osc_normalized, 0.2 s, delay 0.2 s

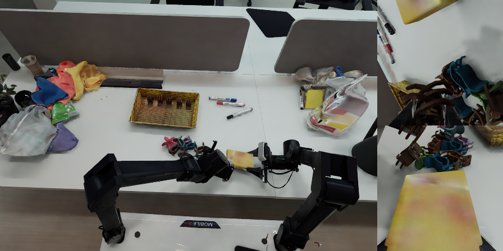R 286 -178 60, 14 93 -34, 99 -16 -2, 60. L 283 -26 101, 70 -19 -68, -61 34 -72, 19. Camera -113 45 896, 56 2 -83, 5 -100 1

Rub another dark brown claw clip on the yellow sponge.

[0.002, 0.001, -0.001, 0.000, 0.000, 0.000, 0.52, 0.004, -0.107, 0.011, -0.427, -0.104, 0.173, 0.68]
